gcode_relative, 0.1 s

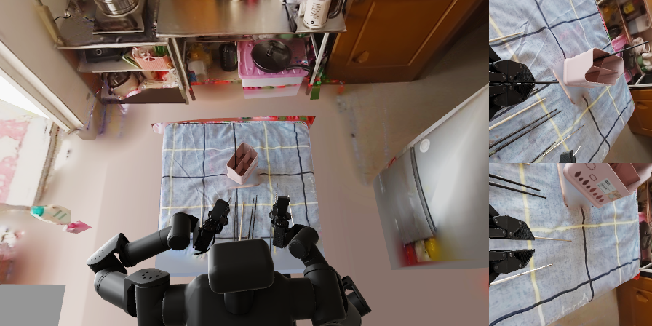R 369 -185 59, 63 -9 -77, -13 -99 0, 16. L 348 63 148, 62 -26 -74, -48 -87 -10, 4. Camera 38 -23 1377, 39 0 -92, -3 -100 -1

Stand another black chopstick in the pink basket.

T1 G91 G1 X1.3 Y4.0 Z-1.3 A-0.2 B0.2 C-0.8 S16.2
T2 G91 G1 X9.6 Y-2.1 Z11.2 A-0.8 B-2.2 C1.1 S0.0
